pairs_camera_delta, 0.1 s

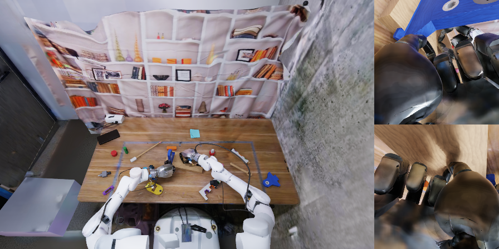R -38 270 1385, -58 61 54, 28 78 -57, 0, tips 48 -163 229, 47 -168 229, 36 -146 143, 59 -145 137, 72 -151 119. L -122 296 1343, 9 -28 96, 98 -15 -14, 0, tips -34 172 214, -38 179 217, -21 159 126, 2 160 127, 18 171 111. Camera 1289, 2 -62 -78

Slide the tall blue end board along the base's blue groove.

R: position x=+8 y=+17 z=+8 rotation rx=-1.5 ry=+1.4 rz=-0.5 thumb thumb_x=+0 thumb_y=+1 thumb_z=+1 index index_x=+0 index_y=+1 index_z=+0 | L: position x=-7 y=-3 z=+2 rotation rx=+0.0 ry=+0.9 rz=+1.2 thumb thumb_x=+0 thumb_y=+0 thumb_z=+0 index index_x=+0 index_y=+0 index_z=+0
